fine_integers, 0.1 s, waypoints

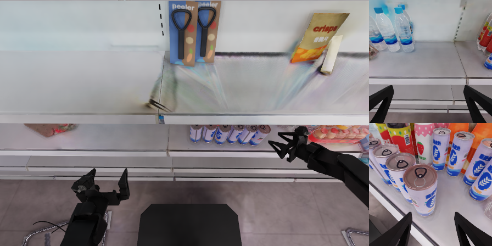R 503 -348 103, 71 53 -47, 60 -80 0, 59. L 347 265 187, 94 1 -35, 1 -100 -1, 99. Base. Camera 218 23 717, 51 0 -86, 0 -100 0
50310,-34842,10273,-23260,-7654,-13881,5925,34658,26515,18668,-25728,9,-17832,9915,0,0,0

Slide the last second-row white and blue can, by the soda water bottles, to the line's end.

52580,-38357,10166,-24372,-6675,-14238,5920,34733,26539,18618,-25735,26,-17803,9915,-36,-73,10
